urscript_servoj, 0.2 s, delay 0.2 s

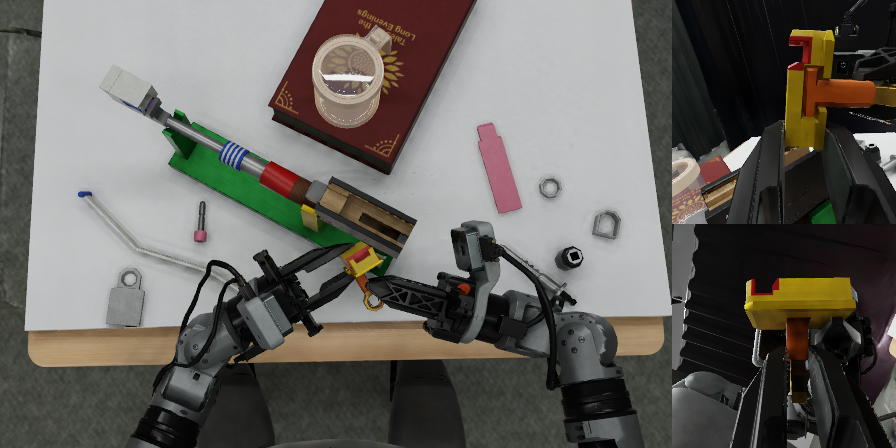R joints 0 -33 4 -3 90 62 45, 198 -52 218, 28 94 22, 26 15 -95, 12. L joints 1 17 -25 2 -6 -35 -35, 228 -29 205, 42 -87 25, -84 -47 -26, 18. Camera 125 -11 952, 18 -1 -98, -4 -100 0
servoj([0.0001, -0.5832, 0.0760, -0.0589, 1.5662, 1.0813, 0.7811]) # right
rq_move(219) # right
servoj([0.0232, 0.2964, -0.4331, 0.0352, -0.1088, -0.6162, -0.6086]) # left
rq_move(198) # left

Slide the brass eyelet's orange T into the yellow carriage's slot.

servoj([-0.0274, -0.6164, 0.0677, -0.0062, 1.5485, 1.0972, 0.8417]) # right
rq_move(255) # right
servoj([0.0234, 0.2957, -0.4322, 0.0375, -0.1085, -0.6182, -0.6099]) # left
rq_move(255) # left
